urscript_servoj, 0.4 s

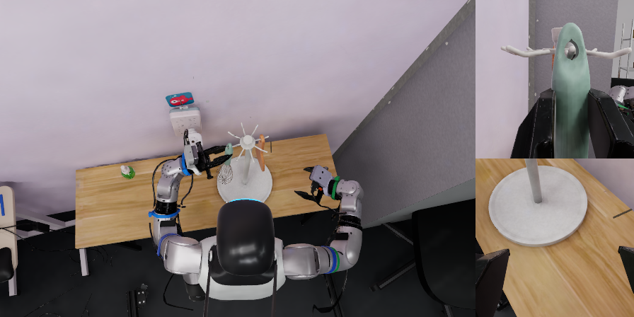R joints -11 -50 -4 17 16 3 77, 269 -195 171, 31 77 -56, 92 -38 -1, 80. L joints -27 23 6 -12 -44 24 -60, 286 48 376, 28 -91 31, -96 -29 2, 19. Camera -43 6 1249, 33 1 -94, 4 -100 0
servoj([-0.1893, -0.8669, -0.0735, 0.2945, 0.2755, 0.0478, 1.3365]) # right
rq_move(0) # right
servoj([-0.4773, 0.4070, 0.1005, -0.2078, -0.7687, 0.4124, -1.0446]) # left
rq_move(195) # left

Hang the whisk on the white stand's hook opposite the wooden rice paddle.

servoj([-0.4734, 0.3215, 0.0674, -0.1304, -0.7259, 0.2941, -1.0769]) # left
rq_move(255) # left
